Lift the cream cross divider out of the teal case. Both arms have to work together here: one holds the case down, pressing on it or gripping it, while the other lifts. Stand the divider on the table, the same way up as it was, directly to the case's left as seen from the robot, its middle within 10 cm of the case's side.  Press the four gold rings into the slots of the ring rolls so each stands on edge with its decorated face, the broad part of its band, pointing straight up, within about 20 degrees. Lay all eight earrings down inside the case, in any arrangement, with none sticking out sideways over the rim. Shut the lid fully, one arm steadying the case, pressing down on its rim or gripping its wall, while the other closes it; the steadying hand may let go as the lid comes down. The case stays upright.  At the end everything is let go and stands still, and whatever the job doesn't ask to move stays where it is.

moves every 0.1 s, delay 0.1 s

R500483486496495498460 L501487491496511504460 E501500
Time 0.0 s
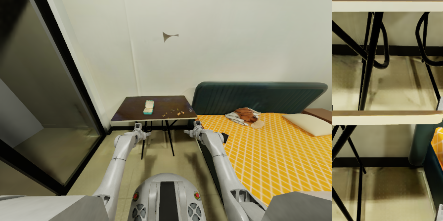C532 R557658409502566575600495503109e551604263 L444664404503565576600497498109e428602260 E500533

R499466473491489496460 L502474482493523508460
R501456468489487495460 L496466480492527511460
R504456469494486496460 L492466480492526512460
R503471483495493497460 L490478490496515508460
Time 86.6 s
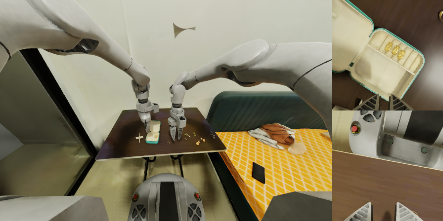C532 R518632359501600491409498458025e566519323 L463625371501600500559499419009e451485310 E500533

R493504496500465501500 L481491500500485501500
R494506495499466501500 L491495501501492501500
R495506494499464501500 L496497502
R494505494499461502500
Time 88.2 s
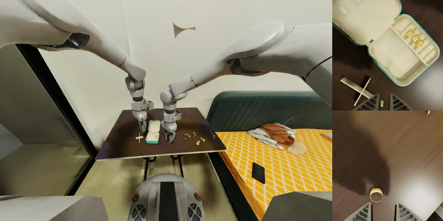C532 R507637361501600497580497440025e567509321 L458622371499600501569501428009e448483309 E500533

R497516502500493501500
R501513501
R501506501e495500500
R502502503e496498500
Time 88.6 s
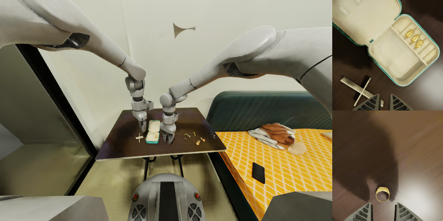C532 R506641361501600496584497446025e566510321 L458622371499600501569501428009e448483309 E500533

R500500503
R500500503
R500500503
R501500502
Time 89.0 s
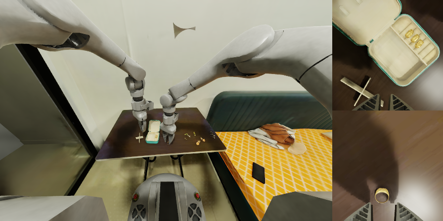C532 R506641361500600497584498446025e565510321 L458622371499600501569501428009e448483309 E500533

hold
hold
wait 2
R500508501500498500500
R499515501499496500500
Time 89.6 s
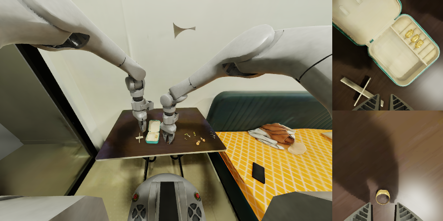C532 R506641362500600497584498446025e565510322 L458622371499600501569501428009e448483309 E500533

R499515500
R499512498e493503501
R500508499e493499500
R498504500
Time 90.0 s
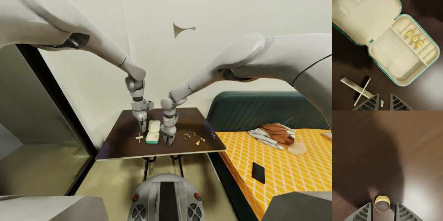C532 R506646362501600496585497448025e564513322 L458622371499600501569501428009e448483309 E500533

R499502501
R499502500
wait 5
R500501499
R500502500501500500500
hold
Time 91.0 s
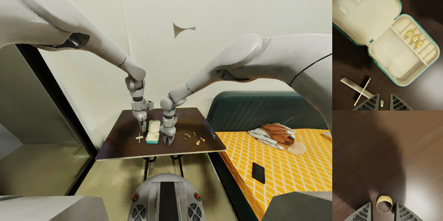C532 R505647362500600497585498448025e563513322 L458622371499600501569501428009e448483309 E500533

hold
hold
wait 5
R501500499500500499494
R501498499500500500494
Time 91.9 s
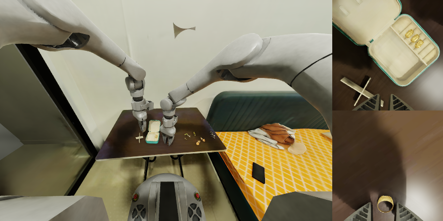C532 R505647362501600497585498448021e563512322 L458622371499600501569501428009e448483309 E500533

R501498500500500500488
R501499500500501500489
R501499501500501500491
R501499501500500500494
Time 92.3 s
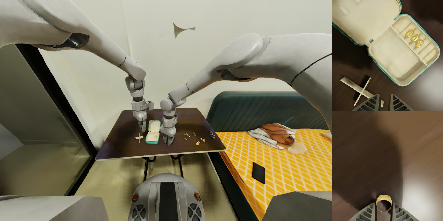C532 R505647362500600497585498448016e563512322 L458622371499600501569501428009e448483309 E500533

R501499500500500500494
R500499500500500500504
hold
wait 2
R500494500 L500500500499500500512
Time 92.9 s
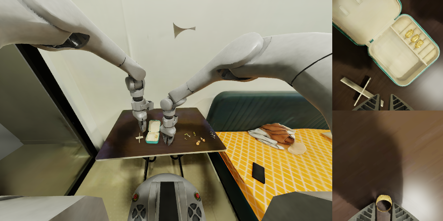C532 R506647362500600497585498448016e563511322 L458622371499600501569501428009e448483309 E500533

R500488500 L500500500499500500512
R500476500500508500500 L499501500500500500507
R498466500500516500500 L499502499
R500476503501526499500e494478494
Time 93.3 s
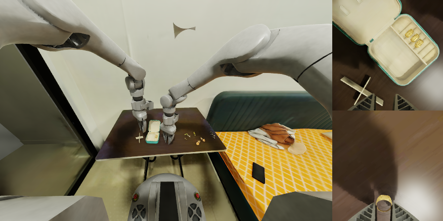C532 R505637361500600496575498434016e563507321 L458622371499600500569500428020e448483309 E500533

R500489503501534499500e490487497
R502497503501536499500
R501498502501536499500
R502500501501536499500
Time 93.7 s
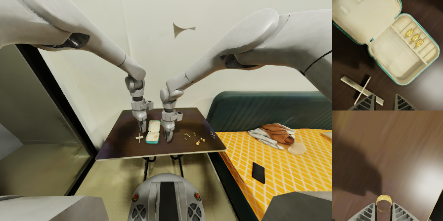C532 R505635361498600497538498408016e560504320 L458622371499600500569501428020e448483309 E500533

R502502501501536499500
R502502501500536499500
R502502501500536498500
R502503501500537498500
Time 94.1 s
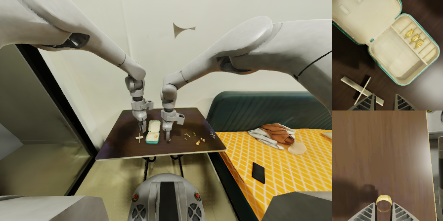C532 R505635361497600499486498401016e558509321 L458622371499600500569501428020e448483309 E500533

R502503500499537498500
R502503501499536498500e490512502
R501502502499536498500e490506500
R501501505500536498500
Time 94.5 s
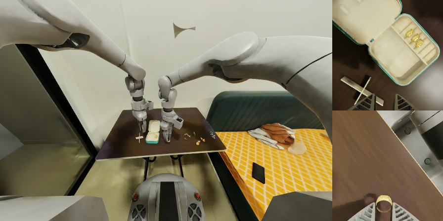C532 R504635360498600497438497422016e555514322 L458622371500600500569501428020e448483309 E500533

R500500504499537498500
R500501504498539497500
R499500506497541497500
R498500506496542498500
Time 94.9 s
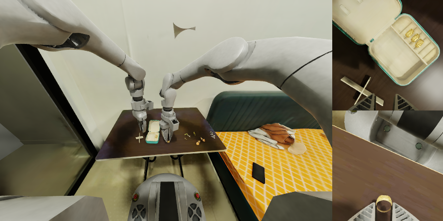C532 R503635360498600494406496467016e555514322 L458622371500600500569501428020e448483309 E500533

R499500505495543498500
R500501503494543498500
R502502503493540499500
R502503501492537501500e521506502
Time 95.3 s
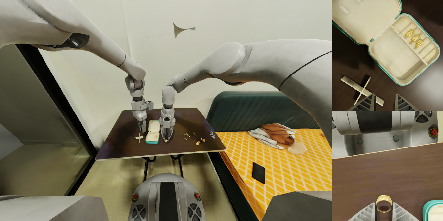C532 R501634361494599488402496518016e558515322 L458622371500600500569501428020e448483309 E500533

R501503501492536503500
R498502499491536505500
R499501500491535506500
R498499502491534508500
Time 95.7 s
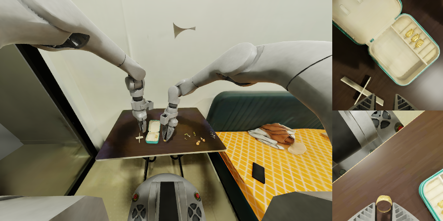C532 R500635362479596482424495564016e568515322 L458622371500600500569501428020e448483309 E500533

R496499502492535511500
R496499502493534513500
R498499502493533514500
R497499502495533516500
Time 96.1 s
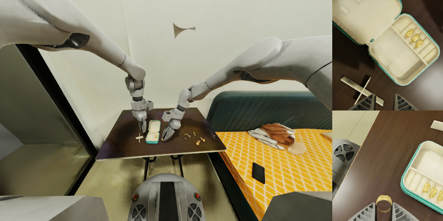C532 R496634363450586490470493595016e585514318 L458622371500600500569501428020e448483309 E500533

R496499502496533518500
R495498501498531520500
R494497501500530521500
R491497498502529522500 L518500497
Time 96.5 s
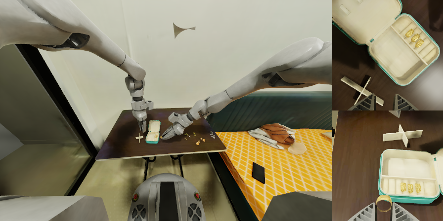C532 R494632365431571513510491599016e601519311 L458622371500600500569501428020e450484309 E500533

R491498498505529523500 L537499495
R491500497508528524500e530559472 L545498492499501500500
R491501495509527524500e517572476 L542499491
R493504494509526523500 L537502492
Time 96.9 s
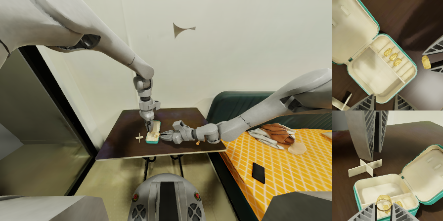C532 R491629368424542551551489585016e611537302 L474621369501600500569499428020e456484309 E500533

R493507492509524521500 L533504493
R495512491506518515500 L523505494
R495515489502511510500 L516505495
R497509493501505505500 L507503497
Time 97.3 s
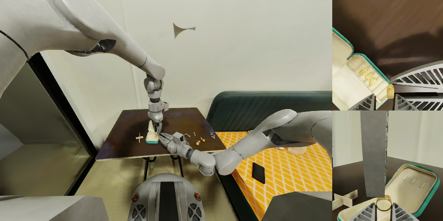C532 R489629367434518573573494568016e609560297 L484623368501600500569500428020e463486309 E500533

R498506495e498512494 L503502497
R499502499 L500501497
R500503499 L500500498
R499502498 L500500498
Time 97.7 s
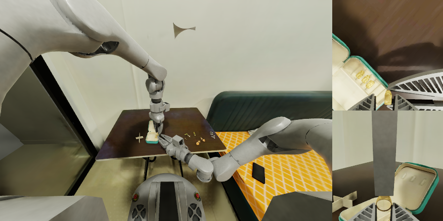C532 R489630366435517574575496567016e607565296 L485623368500600500569500428020e464487309 E500533

R499501499 L500500497
L501500498
hold
hold
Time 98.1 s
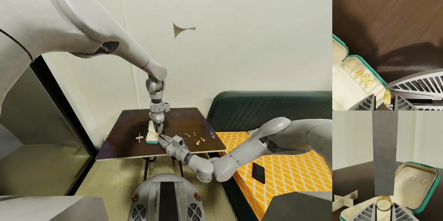C532 R489630366435517574574496567016e607565296 L485623367500600500569500427020e464487309 E500533

L500503500
L500505500
L500505500
L501505501
L501506501
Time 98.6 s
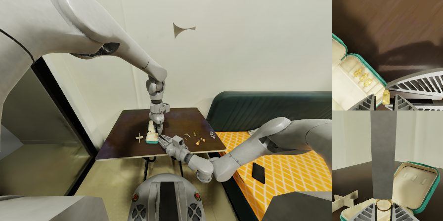C532 R489630366435517574574496567016e607565295 L485625367500600499569500428020e464488310 E500533

L501506501
L500505502
L500505502
L500503502
